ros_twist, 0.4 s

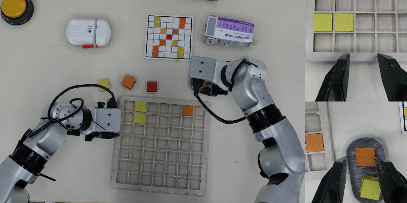R 338 -105 33, 6 44 -90, 98 -19 -3, 34. L 236 105 25, -6 -58 -81, -100 9 1, 34. Camera 141 3 864, 18 2 -98, -1 -100 -2

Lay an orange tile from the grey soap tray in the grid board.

right_twist: {linear: {x: -0.001, y: 0.000, z: 0.000}, angular: {x: 0.00, y: 0.00, z: 0.00}}
right_gripper: {position: 0.034}
left_twist: {linear: {x: 0.001, y: -0.002, z: 0.000}, angular: {x: -0.01, y: -0.01, z: 0.00}}
left_gripper: {position: 0.034}
